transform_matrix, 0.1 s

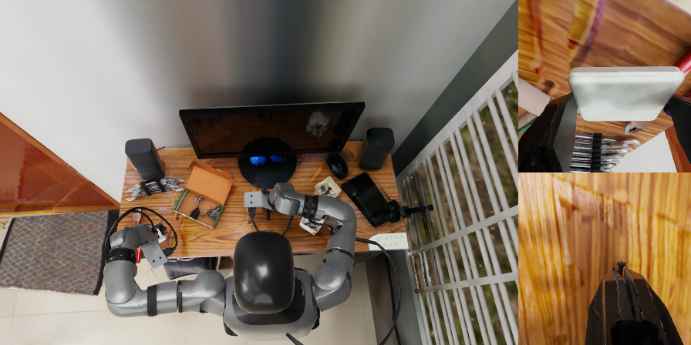R 272 -3 38, 8 28 -96, 100 -5 6, 3. L 193 343 61, 21 9 -97, -42 91 0, 64. Camera -45 11 1092, 39 0 -92, -4 -100 -2
right matrix: 0.031 0.997 0.077 0.272 0.959 -0.051 0.280 -0.003 0.283 0.065 -0.957 0.038; gripper: 0.003
left matrix: -0.882 -0.420 0.213 0.193 -0.410 0.907 0.094 0.343 -0.233 -0.005 -0.972 0.061; gripper: 0.064

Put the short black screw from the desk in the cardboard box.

right matrix: -0.223 0.969 0.105 0.266 0.947 0.189 0.260 0.034 0.232 0.158 -0.960 0.094; gripper: 0.000
left matrix: -0.882 -0.420 0.213 0.193 -0.410 0.907 0.093 0.343 -0.233 -0.005 -0.972 0.061; gripper: 0.023
